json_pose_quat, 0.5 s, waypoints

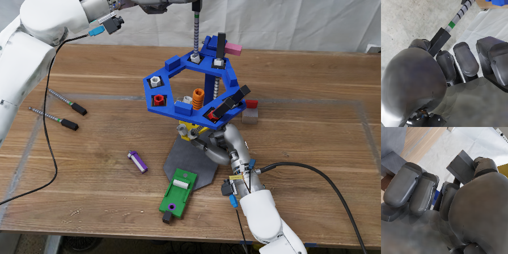R 526 26 166, 33 94 -7, -94 33 2, 31, tips -31 -146 235, -29 -189 237, -7 -141 131, 15 -145 126, 32 -144 124. L 612 25 488, -20 -94 -26, 98 -20 0, 14, tips -46 149 235, -45 171 235, -18 134 146, 1 139 144, 16 150 121. Camera 2 10 853, 61 3 -79, 5 -100 1
{"right": {"position": [0.526, 0.026, 0.166], "rotation": [0.551, -0.420, 0.600, 0.400], "gripper": 0.031, "thumb": [-0.031, -0.146, 0.235], "index": [-0.029, -0.189, 0.237], "middle": [-0.007, -0.141, 0.131], "ring": [0.015, -0.145, 0.126], "little": [0.032, -0.144, 0.124]}, "left": {"position": [0.612, 0.025, 0.488], "rotation": [0.384, 0.618, 0.501, -0.470], "gripper": 0.014, "thumb": [-0.046, 0.149, 0.235], "index": [-0.045, 0.171, 0.235], "middle": [-0.018, 0.134, 0.146], "ring": [0.001, 0.139, 0.144], "little": [0.016, 0.150, 0.121]}}

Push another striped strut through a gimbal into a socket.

{"right": {"position": [0.527, 0.023, 0.166], "rotation": [0.536, -0.439, 0.604, 0.394], "gripper": 0.000, "index": [-0.028, -0.188, 0.237]}, "left": {"position": [0.625, 0.020, 0.446], "rotation": [0.348, 0.599, 0.527, -0.492], "gripper": 0.000}}
